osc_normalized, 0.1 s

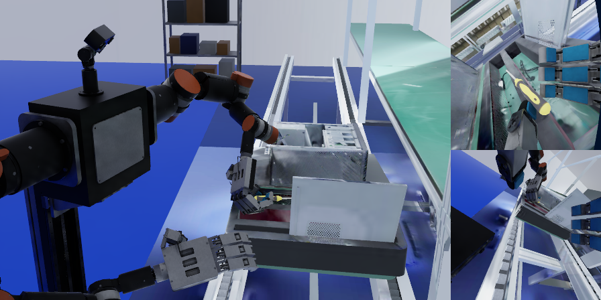R 483 -95 223, -32 72 -62, -95 -25 20, 123, tips -101 -39 148, -152 -185 136, -124 -203 134, -94 -219 132. L 442 432 131, 67 55 -49, 47 -84 -29, 14, tips -99 70 133, -89 99 125, -60 108 117, -32 119 107. Base. Head 26 43. Camera 1038 -1124 935, -41 85 -34, 90 43 0

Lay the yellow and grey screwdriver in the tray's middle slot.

[0.000, 0.000, 0.000, 0.000, 0.000, 0.000, -0.76, 0.000, 0.000, 0.000, 0.000, 0.000, 0.000, 0.000, 0.000, 0.000, 0.000, 0.000, 0.000, 0.000, 0.000, 0.000, 0.000, 0.000, 0.000, 0.81, 0.000, 0.000, 0.000, 0.000, 0.000, 0.000, 0.000, 0.000, 0.000, 0.000, 0.000, 0.000, 0.007, 0.003, 0.000, 0.000, 0.000]
